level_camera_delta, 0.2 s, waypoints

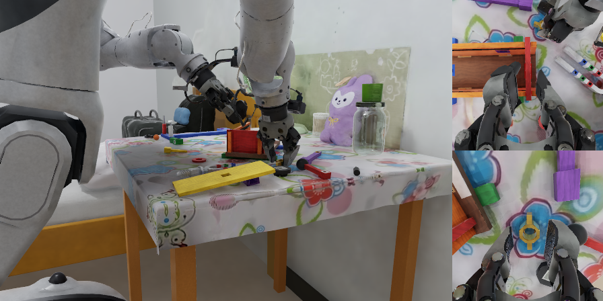R 129 190 811, 20 94 28, 81 0 -58, 40. L 30 97 881, 67 70 -22, -31 0 -95, 18. Camera 207, 0 20 98, 100 0 0

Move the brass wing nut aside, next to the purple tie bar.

R500503500500499500472 L500500500500500500501
